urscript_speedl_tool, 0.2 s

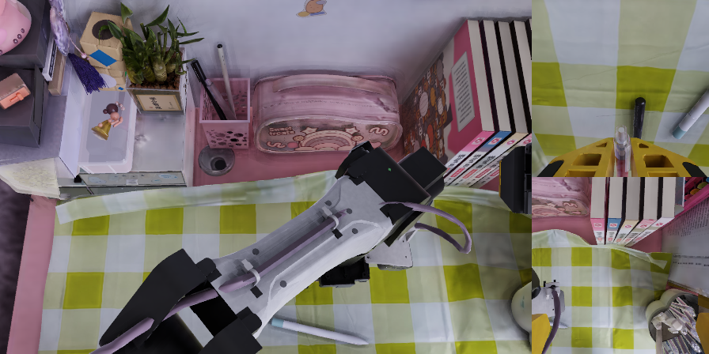R 297 508 218, -4 90 44, 100 3 3, 94. L 76 735 194, -18 98 1, 8 3 -100, 8. Camera 813, 0 92 39, 100 0 0

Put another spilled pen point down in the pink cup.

speedl(in_tool([0.000, 0.000, 0.000, 0.00, 0.00, 0.00]), a=5) # right
rq_move(0) # right
speedl(in_tool([0.000, 0.000, 0.000, 0.00, 0.00, 0.00]), a=5) # left
rq_move(255) # left
